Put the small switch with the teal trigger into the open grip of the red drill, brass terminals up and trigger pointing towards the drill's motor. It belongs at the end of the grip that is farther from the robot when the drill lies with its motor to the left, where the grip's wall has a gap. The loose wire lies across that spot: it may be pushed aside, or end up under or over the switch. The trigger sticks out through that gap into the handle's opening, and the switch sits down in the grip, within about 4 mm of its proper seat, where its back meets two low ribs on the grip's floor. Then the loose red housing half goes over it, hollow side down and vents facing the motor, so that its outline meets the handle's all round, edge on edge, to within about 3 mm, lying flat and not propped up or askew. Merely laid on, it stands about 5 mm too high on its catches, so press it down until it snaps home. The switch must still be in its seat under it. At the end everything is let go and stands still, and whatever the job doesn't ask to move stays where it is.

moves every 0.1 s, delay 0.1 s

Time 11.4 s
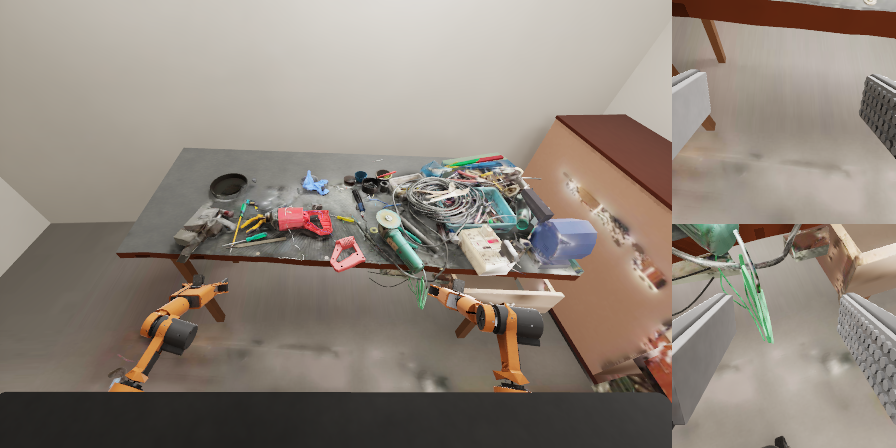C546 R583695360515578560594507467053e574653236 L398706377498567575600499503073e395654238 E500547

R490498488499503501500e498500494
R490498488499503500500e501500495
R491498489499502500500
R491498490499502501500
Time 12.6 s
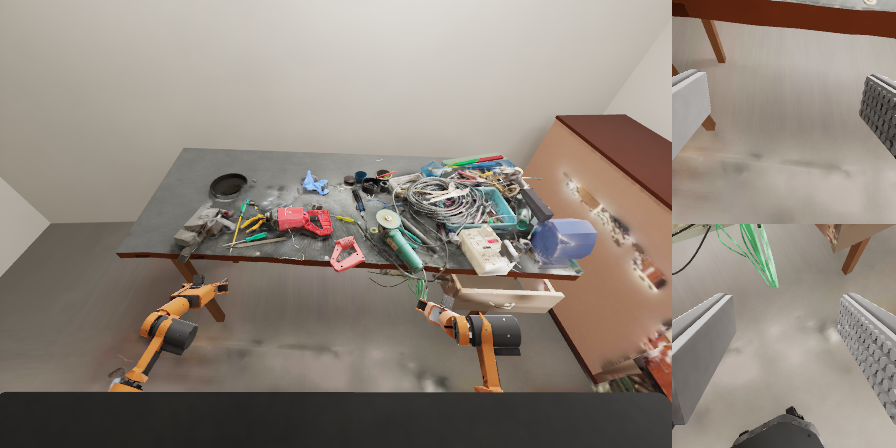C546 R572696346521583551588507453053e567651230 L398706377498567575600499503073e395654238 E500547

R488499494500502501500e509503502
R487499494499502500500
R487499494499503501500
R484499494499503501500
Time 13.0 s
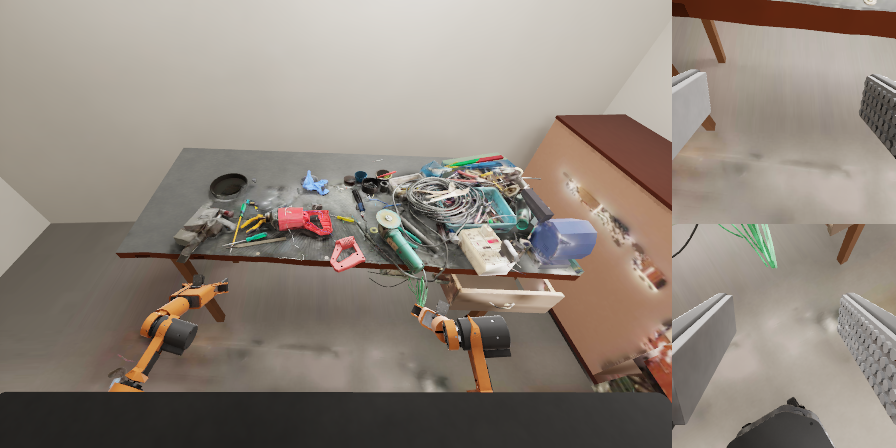C546 R569698341522585548586506450053e568651230 L398706377498567575600499503073e395654238 E500547

R485499494499502501500e503502504
R485499494499502501500e508503506
R487499494499502500500
R486499494500503501500
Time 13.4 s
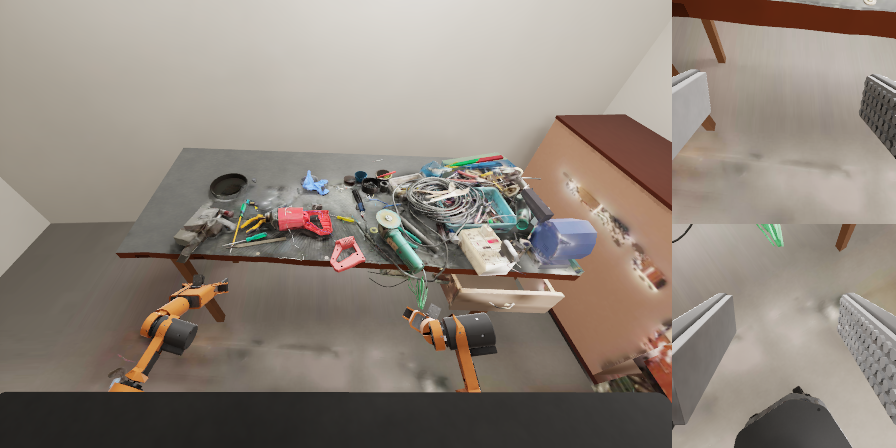C546 R563698338523586545584506445053e566651231 L398706377498567575600499503073e395654238 E500547

R485499494500503501500
R485500494499502501500e504502507
R485500495499502501500e508503511
R487499496499502501500
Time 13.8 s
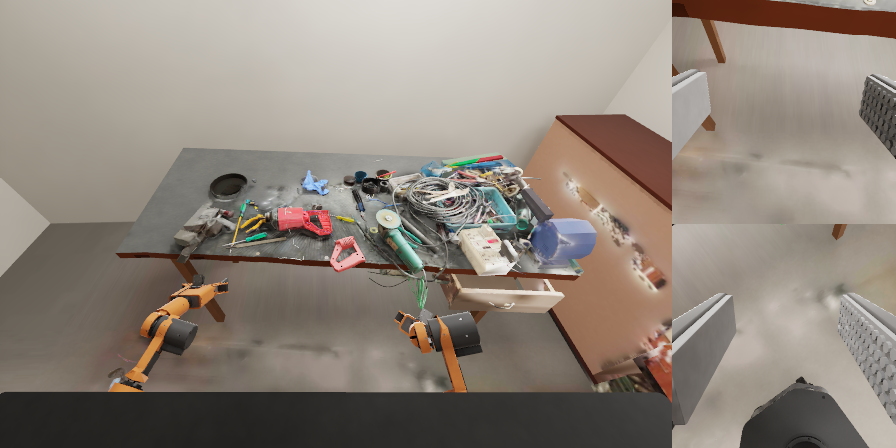C546 R556699335524588542580506441053e564651232 L398706377498567575600499503073e395654238 E500547

R486499494499503501500
R485499494499503501500
R484499494499502501500e503502509
R485499494499502501500e507503511
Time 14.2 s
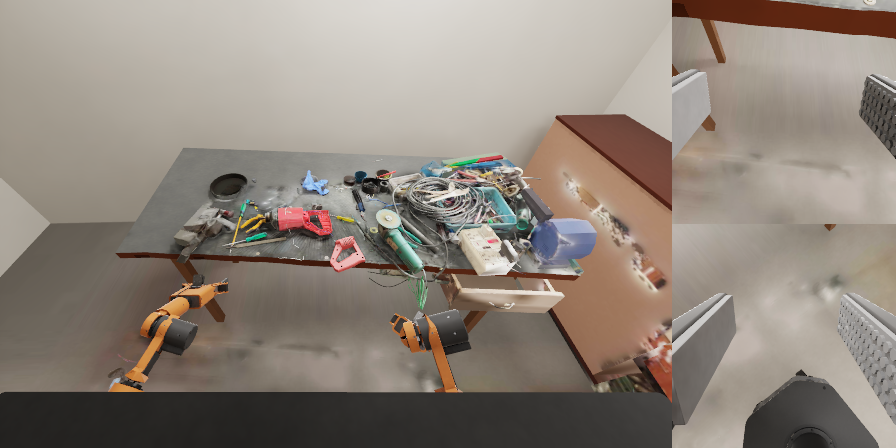C546 R551699331525589538577506437053e562650233 L398706377498567575600499503073e395654238 E500547

R487500496499502500500
R485500495500503501500
R485500494500503501500
R485499494499502501500e503501511
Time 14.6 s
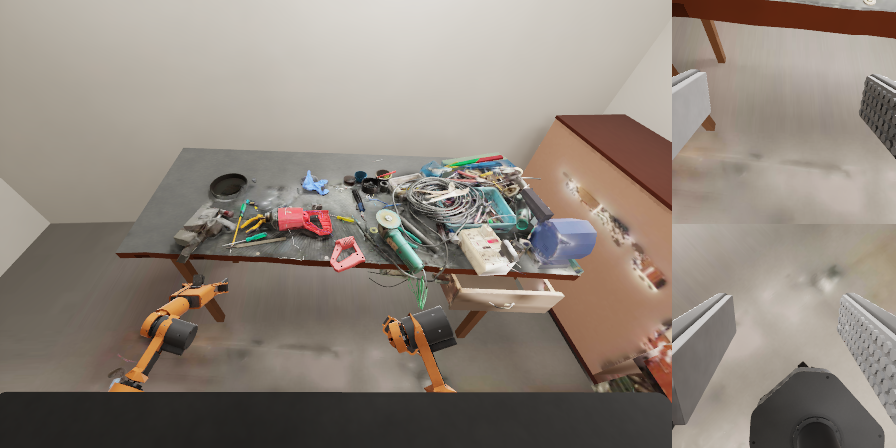C546 R547701329527589536574505433053e562651236 L398706377498567575600499503073e395654238 E500547

R485499494499502501500e506502514
R487499496499502501500
R486500495499503501500
R485500494499503501500
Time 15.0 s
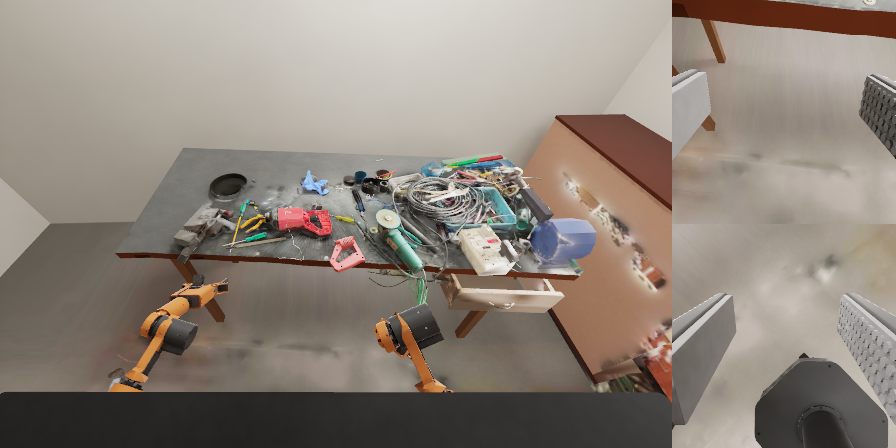C546 R543701326527591533572504430053e562651239 L398706377498567575600499503073e395654238 E500547

R484499494499502501500e501500511
R485499494499502501500e505502514
R485499496500502501500
R485500495500503501500
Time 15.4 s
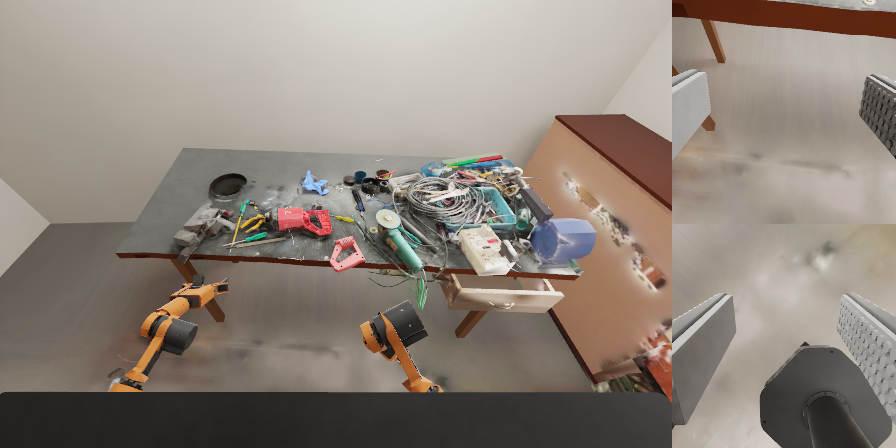C546 R537702323527592529568503426053e560650242 L398706377498567575600499503073e395654238 E500547

R485500494499503501500
R485500494499502501500e500499512
R485500494499502501500e503500515
R485499496499502501500
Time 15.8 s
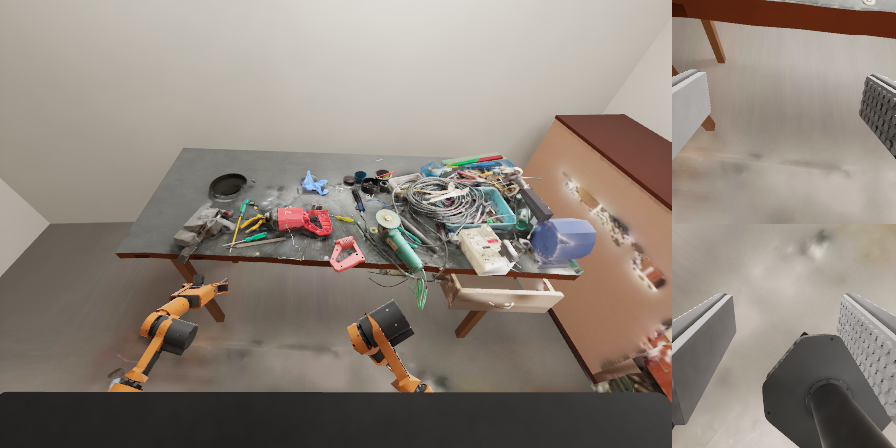C546 R531703320527593525564502423053e558649244 L398706377498567575600499503073e395654238 E500547

R490499498
R490498497500501501500
R489499496e503500511
R489499496500501501500e505501514
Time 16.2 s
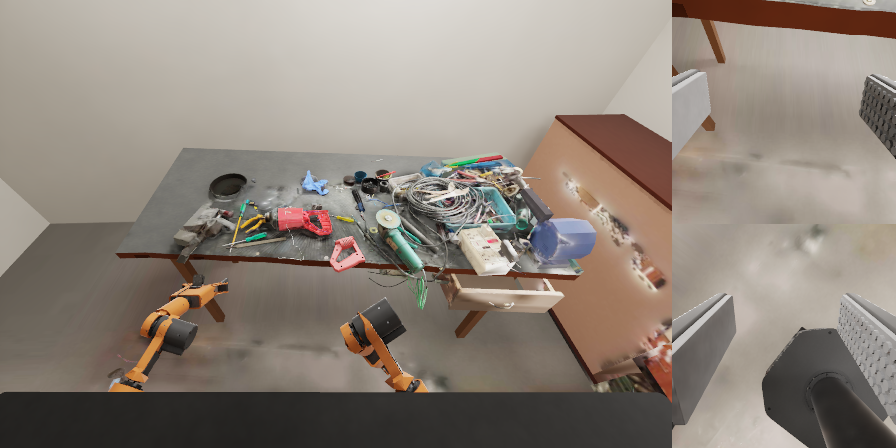C546 R527703317527593523562502421053e557649246 L398706377498567575600499503073e395654238 E500547

R490499498500501501500
R491499498500501501500
R491499498500501501500
R492499498e502499512
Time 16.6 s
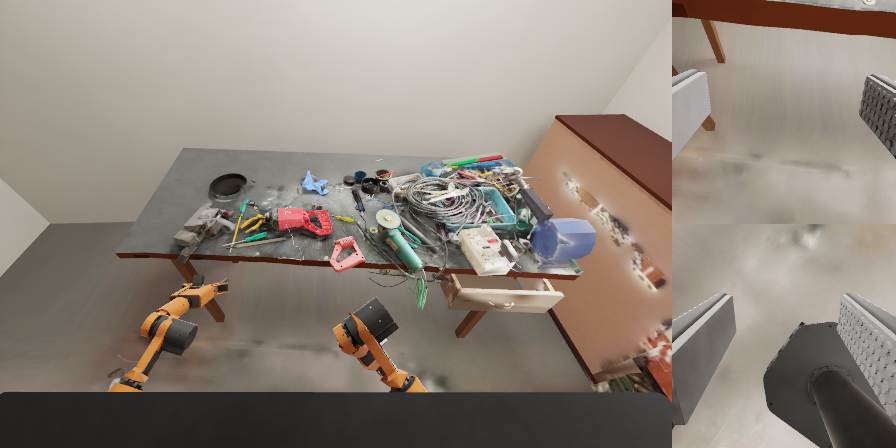C546 R526704316528594521560501420053e558648250 L398706377498567575600499503073e395654238 E500547

R492499498500501500500e505500514
R493499499
R493499499500500501500
R493499499
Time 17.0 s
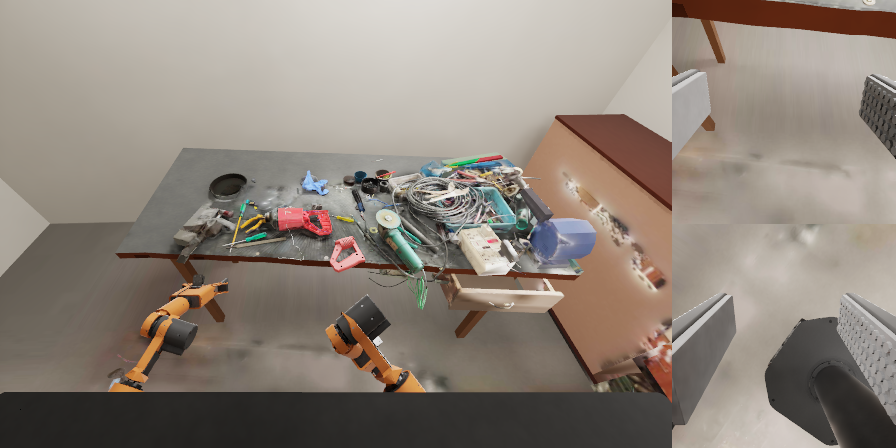C546 R523704315528594520558500419053e558648253 L398706377498567575600499503073e395654238 E500547

R494499499500501501500e503500510
R494499499e504499513
R494498500
R494499498500500500500
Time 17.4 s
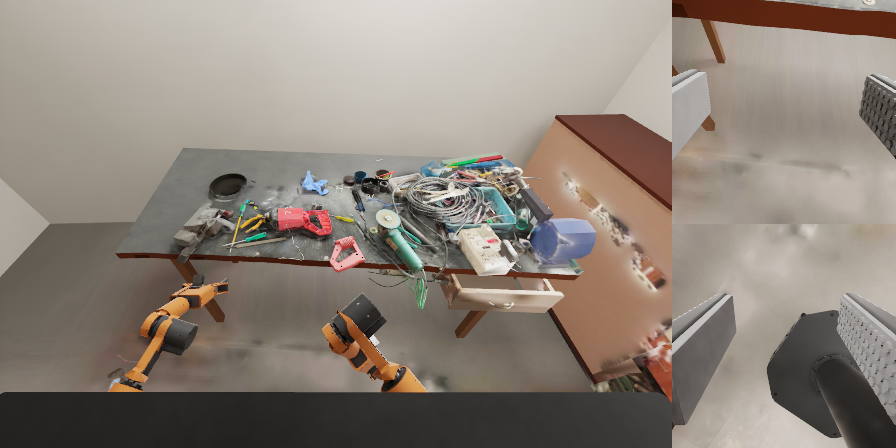C546 R521704315527594519557500418053e558648255 L398706377498567575600499503073e395654238 E500547

R494499498
R493499499500501501500e502499509
R493499499e503499511
R494499500
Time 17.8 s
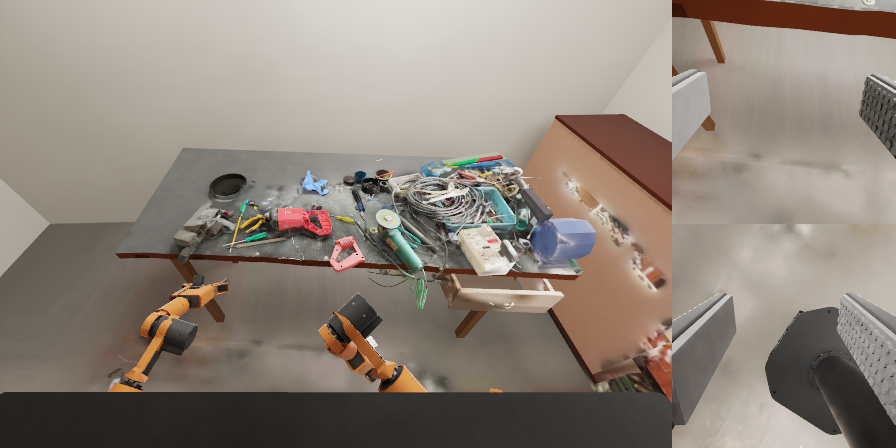C546 R519704313527595518556500417053e558647257 L398706377498567575600499503073e395654238 E500547

R496499499
R497499500
R497499501
R497498501
R498498501
R498499500
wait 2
L500500501500502500469
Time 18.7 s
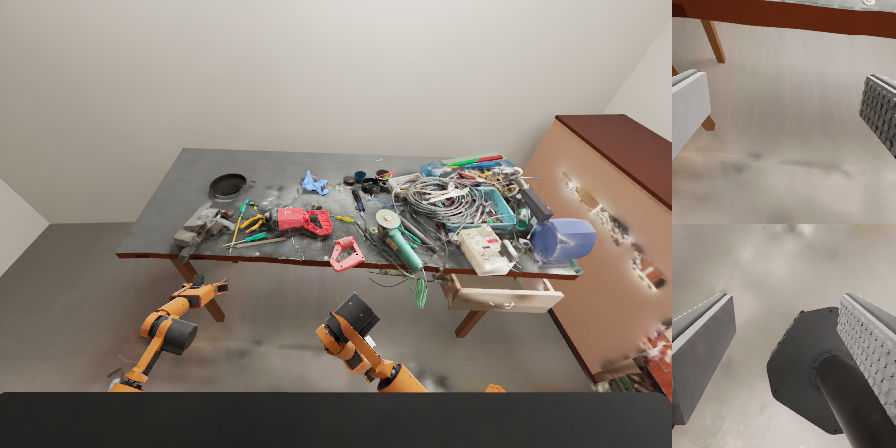C546 R519704313527595518556500417053e558647258 L398706377498567575600499503073e393654238 E500547

L499499501499504501469
L500499504498508502477
L502498507498511502500
L502497509498515503505
